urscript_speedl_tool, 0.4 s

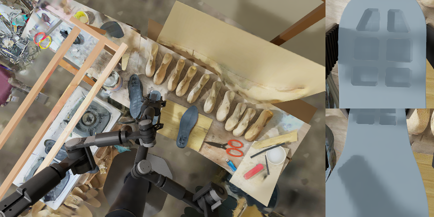R -53 1229 40, 17 56 81, 98 0 -21, 75. L -39 1251 120, 9 90 42, 98 0 -21, 59. Camera 1364, 0 100 5, 100 0 0

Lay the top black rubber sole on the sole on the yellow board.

speedl(in_tool([0.000, -0.004, 0.027, -0.01, -0.01, 0.00]), a=5) # right
rq_move(0) # right
speedl(in_tool([0.000, 0.000, 0.000, 0.00, 0.00, 0.00]), a=5) # left
rq_move(89) # left
